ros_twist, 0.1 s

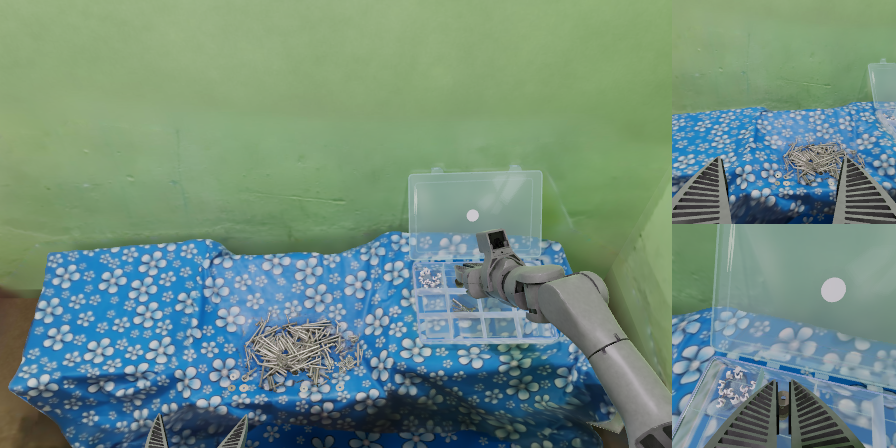R 731 -219 110, 67 18 -72, 25 -97 0, 11. L 329 259 260, 92 0 -40, -1 -100 -2, 119. Camera -11 41 1098, 66 1 -75, 0 -100 -2

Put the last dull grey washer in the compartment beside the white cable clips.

right_twist: {linear: {x: 0.019, y: 0.006, z: -0.048}, angular: {x: 0.00, y: 0.00, z: 0.00}}
right_gripper: {position: 0.006}
left_twist: {linear: {x: 0.000, y: 0.000, z: 0.000}, angular: {x: 0.00, y: 0.00, z: 0.00}}
left_gripper: {position: 0.119}
